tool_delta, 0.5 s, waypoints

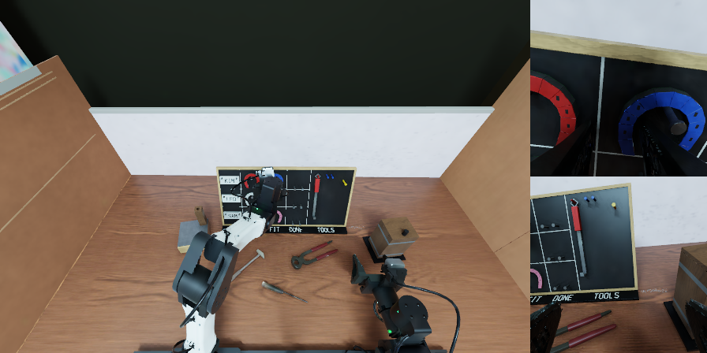R 309 661 282, -3 9 100, 100 10 2, 94. L -2 632 575, -1 34 94, 99 -9 4, 32. Camera 849, -1 72 70, 100 2 0

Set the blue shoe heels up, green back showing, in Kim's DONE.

R500500500 L500509500494499502499
